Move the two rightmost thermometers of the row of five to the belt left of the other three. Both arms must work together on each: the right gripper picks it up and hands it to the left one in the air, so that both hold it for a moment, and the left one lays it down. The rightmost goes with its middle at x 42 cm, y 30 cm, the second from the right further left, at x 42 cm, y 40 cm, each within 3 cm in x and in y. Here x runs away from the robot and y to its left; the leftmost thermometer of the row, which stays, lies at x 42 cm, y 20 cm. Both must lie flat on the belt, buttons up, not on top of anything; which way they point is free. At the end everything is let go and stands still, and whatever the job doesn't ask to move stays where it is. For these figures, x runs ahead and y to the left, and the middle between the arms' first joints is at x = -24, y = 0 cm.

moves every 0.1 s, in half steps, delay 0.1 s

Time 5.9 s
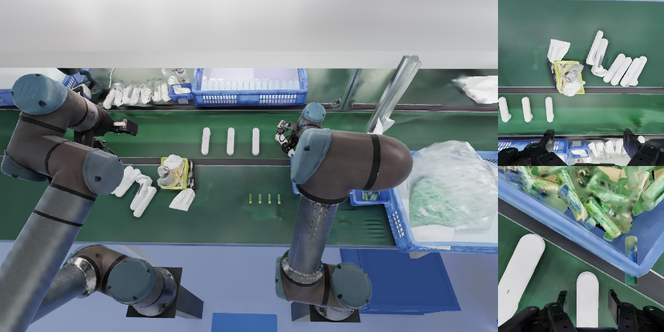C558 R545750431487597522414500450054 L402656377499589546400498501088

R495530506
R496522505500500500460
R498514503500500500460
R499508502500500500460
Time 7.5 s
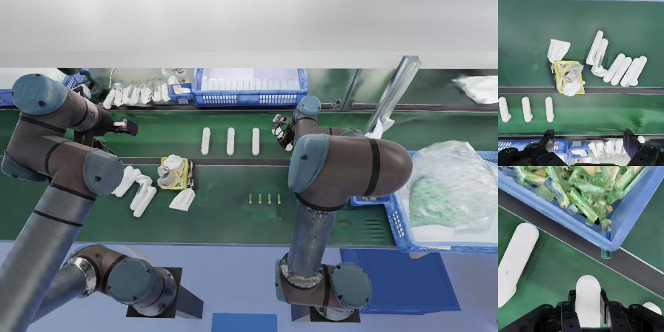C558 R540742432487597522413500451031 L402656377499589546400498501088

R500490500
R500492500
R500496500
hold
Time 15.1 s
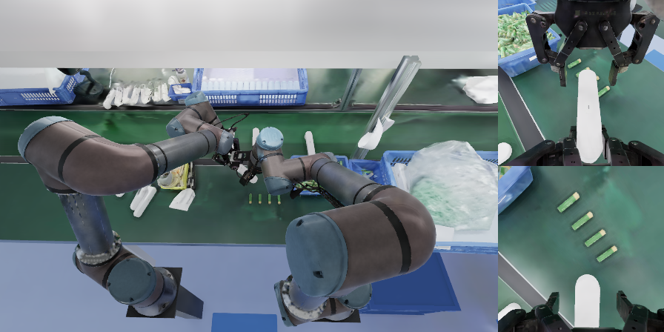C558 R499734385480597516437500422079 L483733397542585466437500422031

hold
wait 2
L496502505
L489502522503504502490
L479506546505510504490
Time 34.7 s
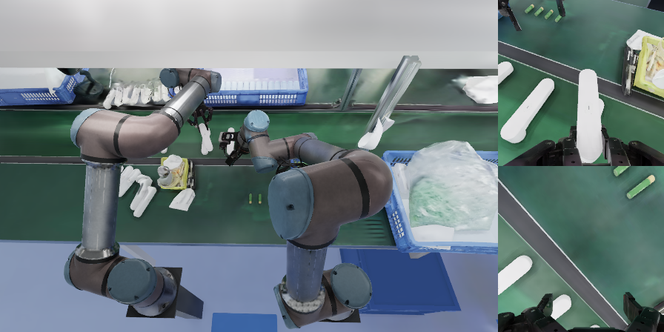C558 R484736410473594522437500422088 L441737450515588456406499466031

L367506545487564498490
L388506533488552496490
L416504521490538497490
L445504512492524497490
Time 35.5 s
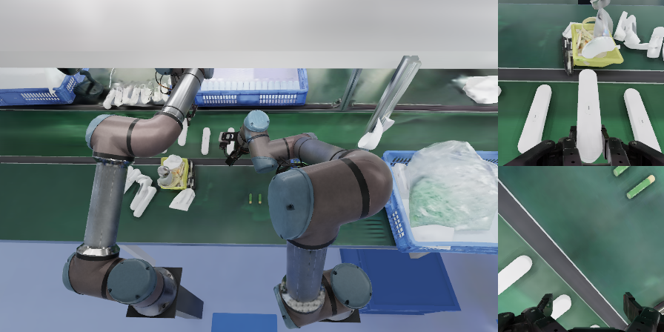C558 R484736410473594522437500422088 L421738457500585447400500501031

L497504500
L497504500
hold
hold
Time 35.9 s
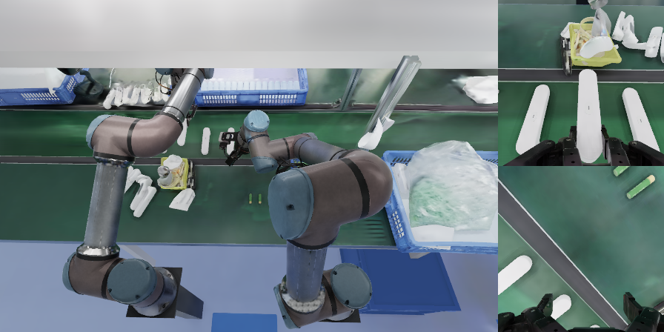C558 R484736410473594522437500422088 L420738457499585447400500501031

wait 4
L500508500
L500518500
L500528500
L500534500
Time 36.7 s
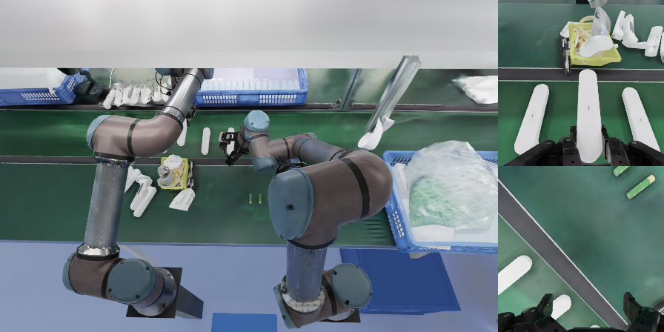C558 R484736410473594522437500422088 L420739457499585447400499501031

L501536498
L501536498
L501536498
L500536500
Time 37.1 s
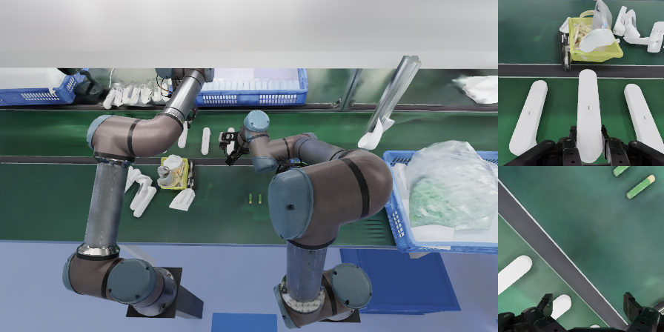C558 R484736410473594522437500422088 L420743457499585447400499501031

L500534500
L502534501
L500532500
L501530498
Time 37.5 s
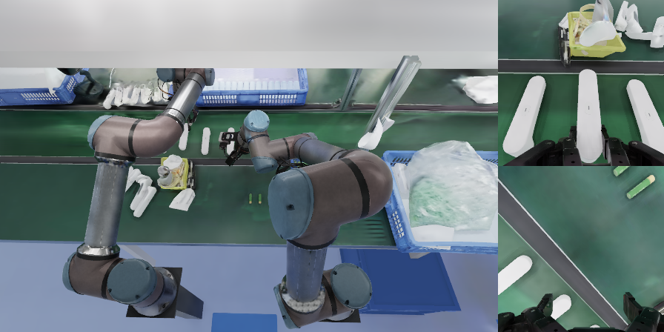C558 R484736410473594522437500422088 L420747457499585447400499501031

L501528498
L501526498
L501522498
L501518498
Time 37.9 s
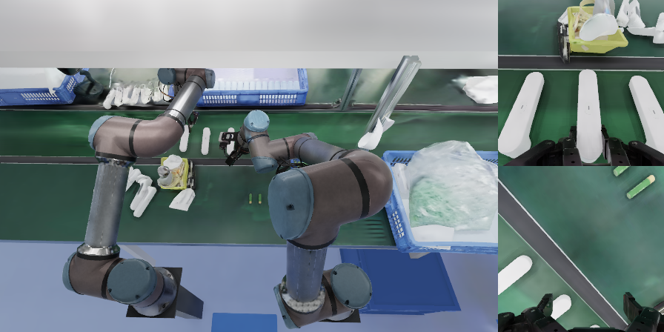C558 R484736410473594522437500422088 L420750457499585447400499501031

L500514500498500499540
L502508501498500499540
L502506501498500499540
L502502501500500500540
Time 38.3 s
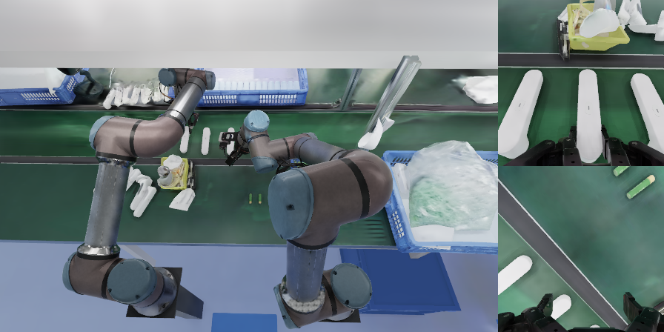C558 R484736410473594522437500422088 L420752457499585447400500501033

L501476506500500500536
L500450510500500500519
L501426513
L500410517
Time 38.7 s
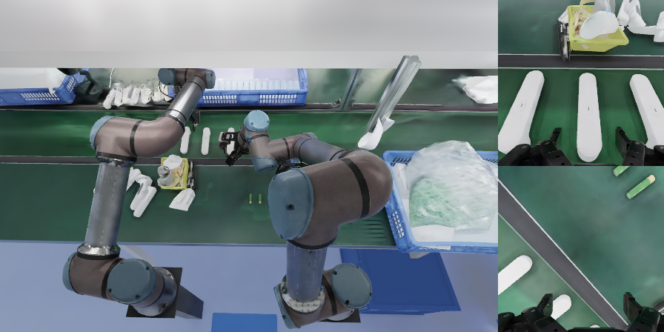C558 R484736410473594522437500422088 L420751457499585447400500501071

L501428513
L500450510
L499470504
L500486503
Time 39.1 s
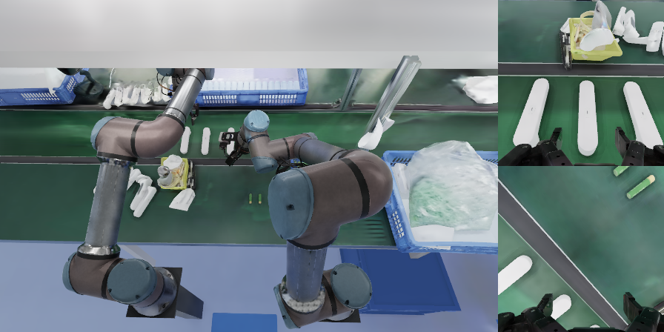C558 R484736410473594522437500422088 L420741459499585447400500501070

L499492502
hold
hold
hold
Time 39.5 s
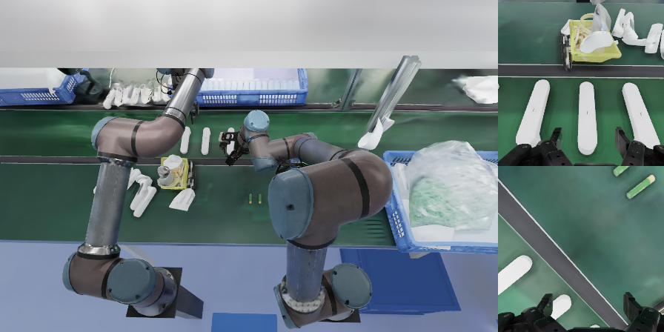C558 R484736410473594522437500422088 L420740460499585447400500501070

hold
hold
hold
hold
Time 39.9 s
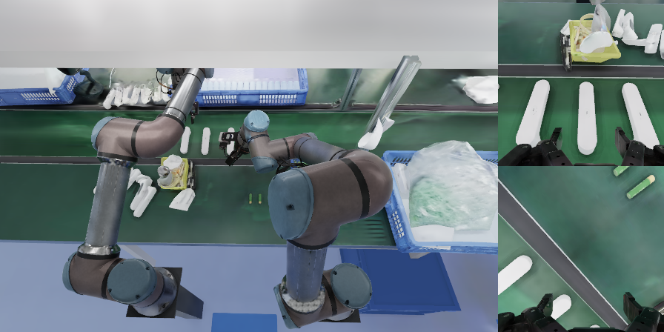C558 R484736410473594522437500422088 L420739460499585447400500501070

hold
hold
hold
hold
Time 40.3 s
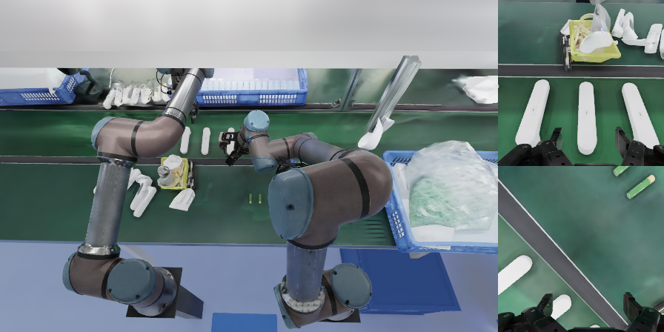C558 R484736410473594522437500422088 L420740460499585447400500501070

hold
hold
hold
hold
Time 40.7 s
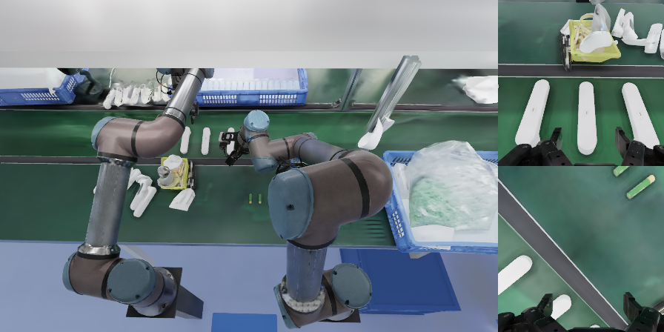C558 R484736410473594522437500422088 L420740460499585447400500501070

done
